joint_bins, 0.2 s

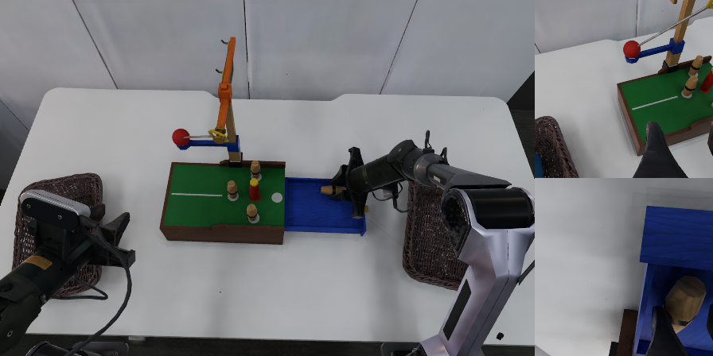R joints 2 118 -67 43 40 58, 392 -191 69, 16 48 -86, -99 4 -16, 34. L joints -18 34 -30 -2 32 2, 220 232 320, 80 -27 -53, -32 -95 0, 37. Camera -20 -15 884, 48 -1 -88, -1 -100 1

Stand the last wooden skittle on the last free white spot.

128 128 128 128 128 128 86 128 128 128 128 128 128 97
